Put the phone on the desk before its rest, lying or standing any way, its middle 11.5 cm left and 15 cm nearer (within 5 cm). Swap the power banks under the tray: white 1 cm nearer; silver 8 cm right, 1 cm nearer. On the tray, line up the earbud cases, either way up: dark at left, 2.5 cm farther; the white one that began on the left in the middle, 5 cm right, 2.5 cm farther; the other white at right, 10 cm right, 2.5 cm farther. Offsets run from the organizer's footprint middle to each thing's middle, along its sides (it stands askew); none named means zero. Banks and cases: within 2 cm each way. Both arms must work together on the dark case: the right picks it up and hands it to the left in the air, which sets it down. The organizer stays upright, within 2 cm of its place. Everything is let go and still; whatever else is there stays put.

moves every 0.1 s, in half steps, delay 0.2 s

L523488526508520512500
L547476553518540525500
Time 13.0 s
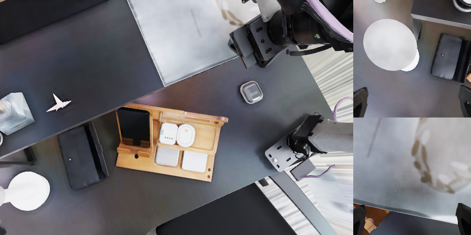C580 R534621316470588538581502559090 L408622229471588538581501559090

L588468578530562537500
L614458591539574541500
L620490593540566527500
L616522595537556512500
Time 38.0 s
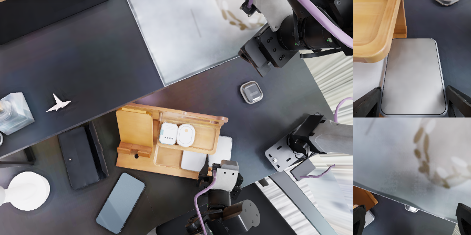C580 R542623312469589534561491579090 L529689256511553584599501487063

R566538430527384466500 L459500500498506499490
R562546432530384465500 L462500500497506500490
R556562443529384464500 L460498499498508499490
R549574452524384463500 L462498500499508502490
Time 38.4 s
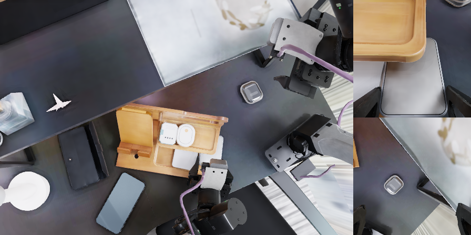C580 R555627303466589531514472595090 L522689257511552585599500488063

R538600474513392467500 L462500500500508500490
R528620494501402473500 L463500501500506500490
R520634516484444498500 L468504498499506502490
R513636536475482518500 L471510495498504503490
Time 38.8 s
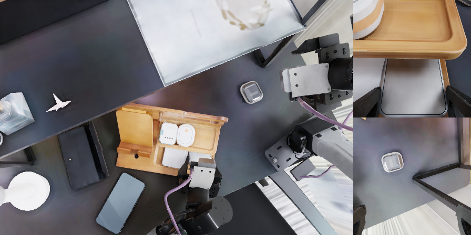C580 R564639299470592526473466590090 L516689257511552585599500488063

R503638551472520544500 L484508495496504502490
R493636561477540561500 L495502496
R477620545484552574500 L500500497498506499490
R462604531489556581500 L501500496498506499490
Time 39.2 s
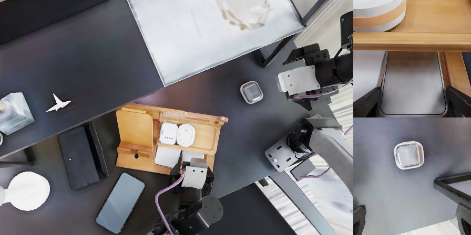C580 R570667305462592508479483596090 L512690257509553584599501488063

R453570514492552578500 L501500496498506499490
R448542507491550572500
R455516502492536558500
R461508494489526545500
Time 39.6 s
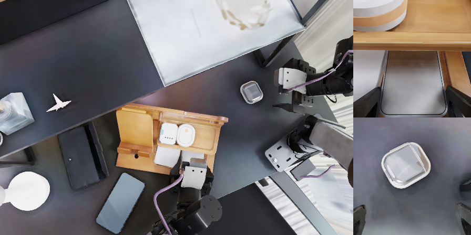C580 R568684305439578511509493599090 L512690257510553584599501487063

R471496495493516531500
R478490495495510522500
R484488495496506517500
R485488493496504515500
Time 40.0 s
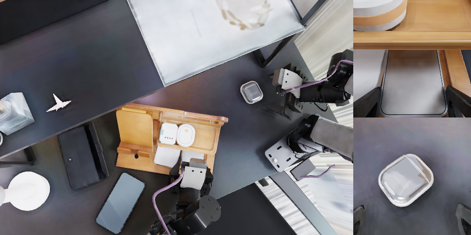C580 R564688305428568517522498598090 L512690257511553584599501486063

R485488490494504513500
R483490489494502513500
R486492489493502512500
R489494488493502509500
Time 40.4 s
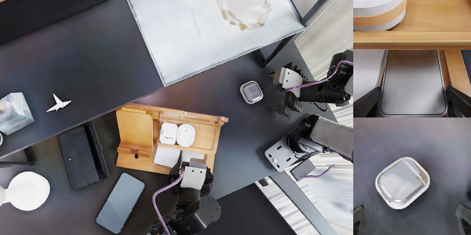C580 R564687305427566519523498597090 L512690257511553584599501486063

R493496489493502505500
R495498491495500503500
R498500496
hold
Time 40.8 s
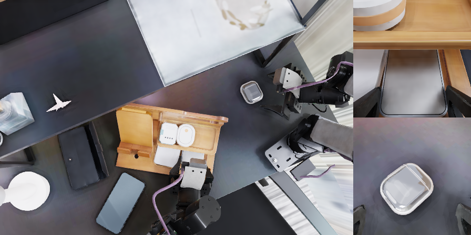C580 R562686304424563518524501597090 L512690257511553584599501486063

hold
hold
R493512509502498491500 L502500501500500500514
R485522519502496484500 L502500501500500500509
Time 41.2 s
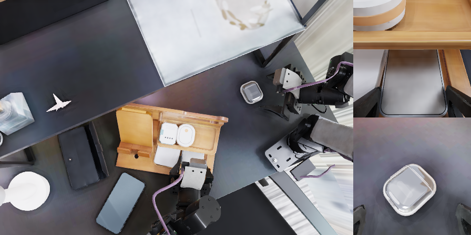C580 R562686304424562518524502597090 L512690257511553584599501486063

R477526520505494484500 L502500501500500500506
R480528525507498482500 L496500502
R486526527506502487500 L496500502
R488526528506504489500 L496500502
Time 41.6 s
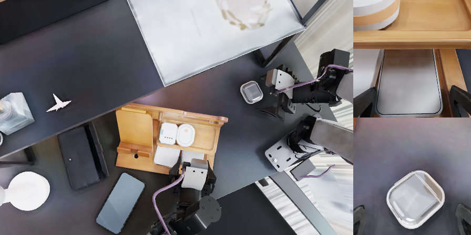C580 R557688303425565512519503598090 L513690256513554583599500485072

R488522524505506494500 L490494484498496506500
R488522516502504497500 L485488468495494509500
R495514516505504497500 L488476454492496507500
R501508518507504495500 L491474447490500503500
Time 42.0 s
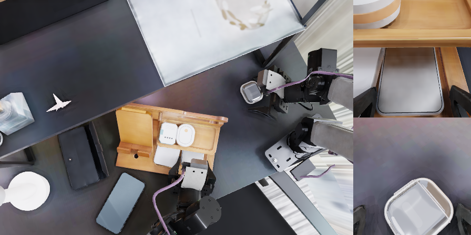C580 R553691303425566511518505598090 L512689255512554583599501485072

R504504521509502495500 L464464471481500485500
R503504518509500495500 L437454498474498469500
R503504515509500495500 L427440531479502465518
R504504514508500493500 L438434545488510470518
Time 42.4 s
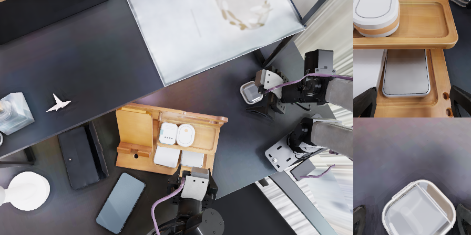C580 R553692304425565511520506598090 L509679252515556582599494486072

R504504511508500493500 L461470533489514481510
R504504508505500494500 L476488527491512485500
R503502505 L499496514495512491500
L511494509498512493500
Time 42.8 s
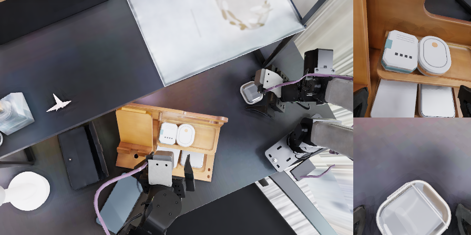C580 R553692305426566513520503598090 L495671260519556581597479491089

L519492505499510494500
L516492505501508496500
L512490507501506496500
L509490507
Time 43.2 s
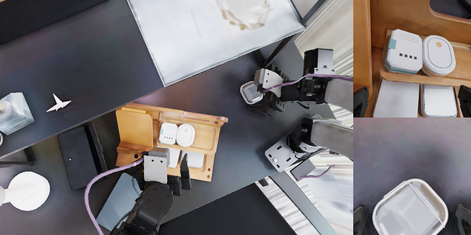C580 R553693305427567513520502598090 L495671260523557579597477489089

L508492509
L505496504
hold
hold
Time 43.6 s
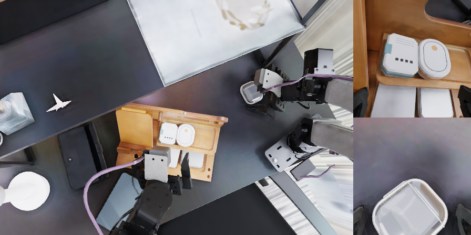C580 R553693305427567513520502598090 L496670261525556579596476487089

hold
hold
R500498500502500501460 L504502514503500500500
R500498500502500501460 L509502527504502498500
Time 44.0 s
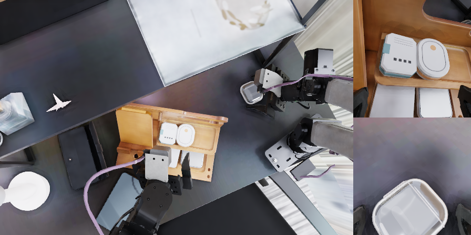C580 R553693305427567513520502598090 L497670261525557579596476486089

R500500500499500502471 L510502536
R498500499499500502474 L508494537507504498500
R498500499499500502474 L508488537507502498500
R498500499499500502474 L510488536507502498500
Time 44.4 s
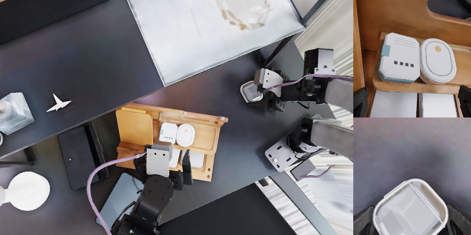C580 R553692306427567514520501598069 L497673265525558578596476486089

L510490536
L507492533504502498500
R507484498502496501490 L505490522
R514470496505494504490 L504490511501500498500
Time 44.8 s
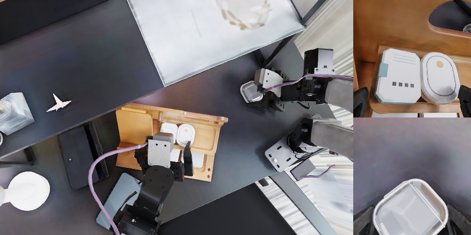C580 R553693305427567513520502598069 L498672270525557578596477486089

R527470498503496502490 L515494507501498498500
R531476499500498503490 L525498507502496497500
R521486493 L532502508
R504492488498494503490 L532504505
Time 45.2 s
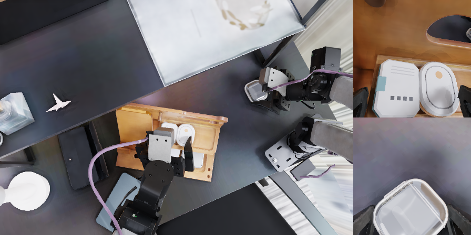C580 R557690306428568515521500598069 L499671272526556578596476485089

R495492491500494503490 L532502502
R494490495 L534504499
R494490498 L537504496498496499500
R494490498 L537502496
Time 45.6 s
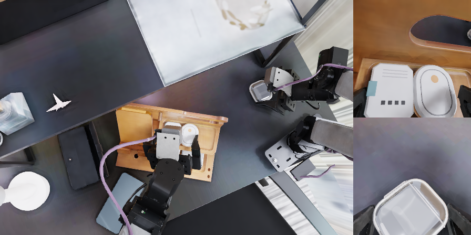C580 R560690305428568514521502598069 L503672272526556579596477485089

R496492499 L537500496498494499500
R496494502 L532506492497494500500
R498494503 L529504495497496500500
R499496504 L527500498500498500500
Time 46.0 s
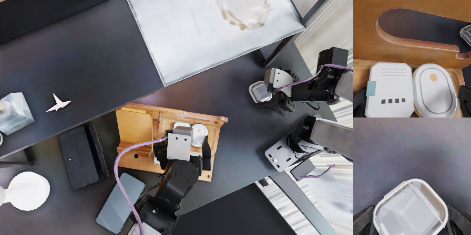C580 R559690305428568514520502598069 L509672272526556578596476485089

R499496504 L518500499
R500498503 L510502497
L504504498
L502504497
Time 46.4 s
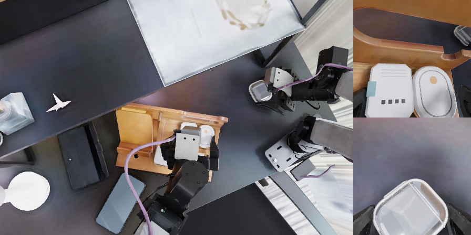C580 R559689305427567514520501598069 L513671272527556578596477484089

L502504497
L502504497
L502502497
hold
hold
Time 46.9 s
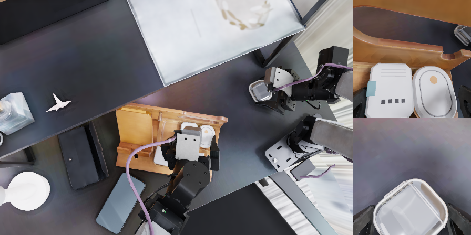C580 R559689305427567514520501598069 L514672272526556579596477485089

hold
hold
R487488487474512507490 L483500492497502500500
R472474475446524516490 L464498484498504503500
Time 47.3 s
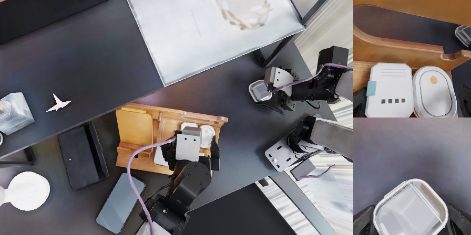C580 R559689305427567514520501598069 L514672272525556579596477486089

R458460463421534522490 L450496476496504502500
R451450453404542523490 L444494468
R452446448396546522490 L450492450495500503500
R454444445390548519490 L462492432493498505500
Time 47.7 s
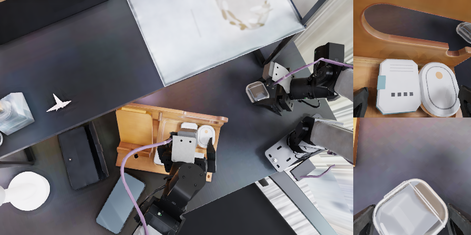C580 R555685303424565506527523594069 L510671270526557578596476486089

R458442446389548517490 L464482417490488497500
R461442446389546514490 L460474409488476490500
R466440453390546512490 L481438434486452463500
R470438458392548511490 L500408459486434440500
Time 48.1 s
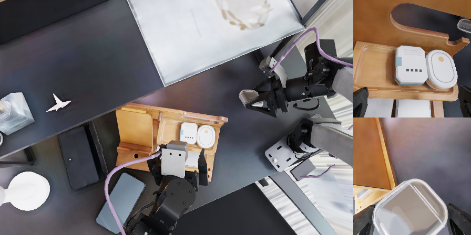C580 R548677296418557492539565565069 L506666262526557578596474488089

R475436467392548511490 L521388481487428426500
R478432473393548509490 L529372492492426417500
R481426479391550508490 L542376492492432417500
R482422481390548507490 L555386495491436418500
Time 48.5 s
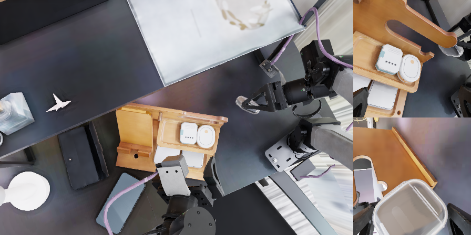C580 R544668291413546485544588516069 L511648256523553582584447510089

R485418480388548503490 L566410504489446430500
R486418479385546500490 L568432511491452441500
R486410473383540493490 L553464520492460463500
R483404466382536490490 L546484526493466477500
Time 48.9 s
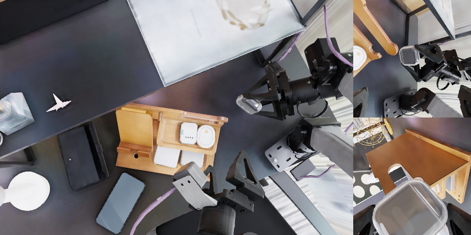C580 R541657289408537487539584462069 L525627256523545586550418529089

R477402448387522481490 L517500521496476489500
R472406432392508475490 L496506512498484496500
R473426422406494473490 L480504502499490502500
R476444424417488472490 L482500501500494503500
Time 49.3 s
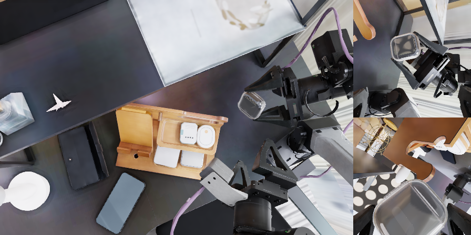C580 R538642283408534481535554424069 L534623259518545587533413538089

R485470442438490476490 L484500500500494503500
R488480457454490481490 L484498500
R492488484473498489490 L487498500
R493492497487500494490 L490498500
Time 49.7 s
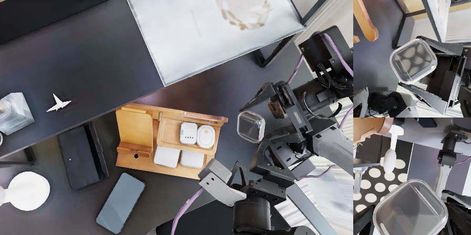C580 R535633270415534460548519414069 L534624259516545588531413539089

R495496506 L493498499
R495498506 L494496501
R494498508 L496496499
R494498508 L498496499
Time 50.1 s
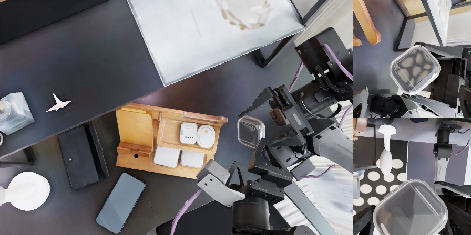C580 R535632267417534456549508413069 L533624259515545588532414539089

R495498506
R496498505
hold
hold
